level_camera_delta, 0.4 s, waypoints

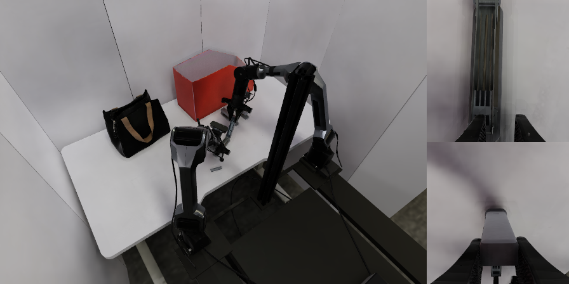R 93 889 860, -15 95 -28, 84 -3 -54, 23. L 22 947 726, 25 89 38, 84 -1 -54, 19. Camera 992, 0 78 63, 100 0 0

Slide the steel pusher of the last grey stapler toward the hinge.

R500500500500500500494 L500510501499501500501
